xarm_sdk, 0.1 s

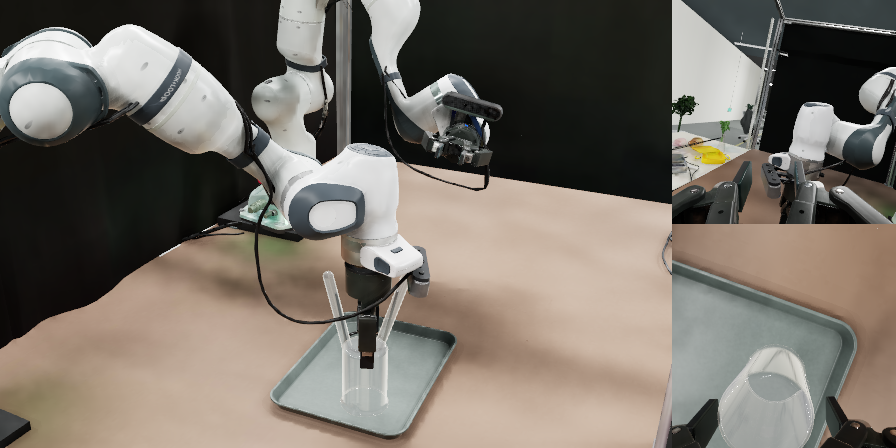R 511 -93 105, 1 0 -100, 42 -91 1, 88. L 532 205 370, 19 -97 13, -96 -16 21, 40. Camera 954 -1038 767, -43 82 -38, 88 47 0
right.set_servo_cartesian([510.8, -92.7, 104.8, 179.6, -0.5, 24.6])
right.set_gripper_position(849)
left.set_servo_cartesian([531.7, 204.6, 369.7, 59.7, -75.6, 40.5])
left.set_gripper_position(389)

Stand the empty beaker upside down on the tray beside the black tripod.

right.set_servo_cartesian([508.2, -92.2, 152.1, 180.0, 0.3, 24.6])
right.set_gripper_position(850)
left.set_servo_cartesian([531.7, 204.6, 369.6, 59.7, -75.6, 40.5])
left.set_gripper_position(385)
